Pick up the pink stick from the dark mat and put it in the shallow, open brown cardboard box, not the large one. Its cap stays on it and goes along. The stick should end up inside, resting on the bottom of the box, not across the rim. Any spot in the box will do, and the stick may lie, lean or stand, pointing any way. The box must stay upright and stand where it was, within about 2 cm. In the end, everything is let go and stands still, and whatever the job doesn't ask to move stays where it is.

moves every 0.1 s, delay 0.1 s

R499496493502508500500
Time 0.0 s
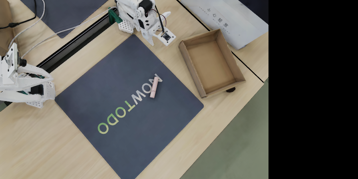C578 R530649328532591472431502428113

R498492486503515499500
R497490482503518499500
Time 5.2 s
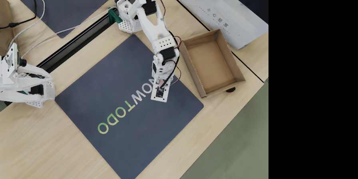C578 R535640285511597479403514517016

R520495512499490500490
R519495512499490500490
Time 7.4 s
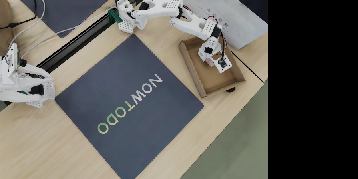C578 R583652315528595489418518446016

R501502500500500500518
R502499500499499499505
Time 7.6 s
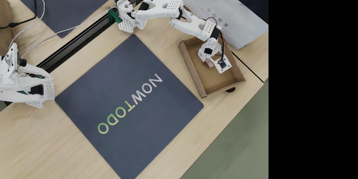C578 R583653314529595489418518446033

R501499500
hold
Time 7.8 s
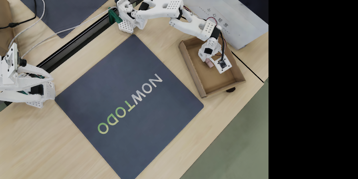C578 R583653314529595489418519446035

hold
R499490499
R498480500500501499500
R495470501
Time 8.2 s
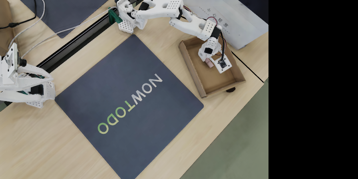C578 R583653315528595489418518446035

R493467502
R491467504
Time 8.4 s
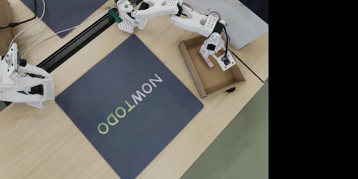C578 R582647315529595489418519446035

R490469506500499500500
R494480504
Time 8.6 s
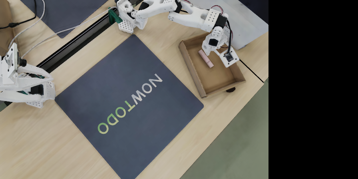C578 R580638316530595489418519446035

R498495502
hold
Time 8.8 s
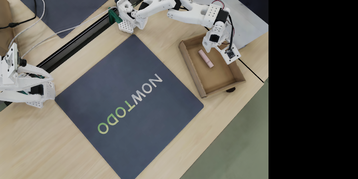C578 R579636316529595489418519446035

hold
hold
